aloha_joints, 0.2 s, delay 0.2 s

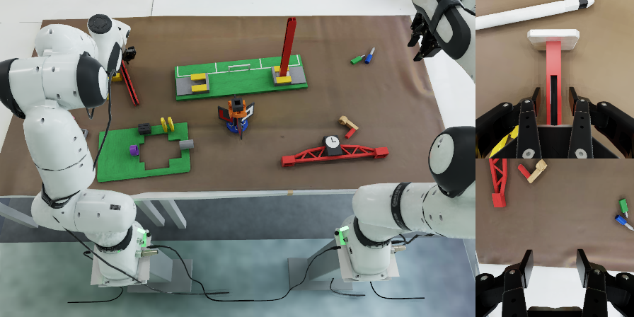R joints -3 -20 -9 -119 -3 100 -104, 444 -509 318, 0 0 -100, 100 7 0, 53. L joints -9 22 10 -121 11 165 -30, 668 472 26, 35 15 -92, 38 -92 -1, 42. Camera -249 16 1089, 42 0 -91, -2 -100 -1
[-0.160, 0.391, 0.175, -2.111, 0.192, 2.884, -0.524, 0.48, -0.052, -0.350, -0.158, -2.076, -0.050, 1.743, -1.819, 0.60]

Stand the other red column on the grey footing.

[-0.144, 0.414, 0.163, -2.099, 0.175, 2.904, -0.515, 0.49, -0.052, -0.350, -0.158, -2.076, -0.050, 1.743, -1.819, 0.61]
